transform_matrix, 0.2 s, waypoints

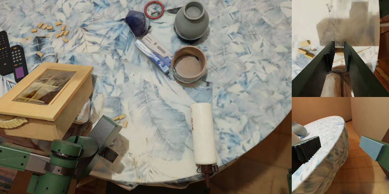R 388 -411 68, 93 -3 -37, -14 -95 -29, 86. L 344 141 34, -1 0 -100, -86 51 0, 18. Camera 370 -39 731, 18 11 -98, 9 -99 -9
right matrix: 0.339 -0.145 0.930 0.388 -0.326 -0.945 -0.028 -0.411 0.883 -0.293 -0.367 0.068; gripper: 0.086
left matrix: -0.508 -0.861 -0.006 0.344 -0.861 0.508 -0.001 0.141 0.004 0.004 -1.000 0.034; gripper: 0.018

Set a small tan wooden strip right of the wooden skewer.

right matrix: 0.339 -0.145 0.929 0.388 -0.325 -0.945 -0.029 -0.411 0.883 -0.293 -0.368 0.066
left matrix: -0.510 -0.860 -0.010 0.318 -0.860 0.510 0.004 0.137 0.001 0.011 -1.000 0.027; gripper: 0.000
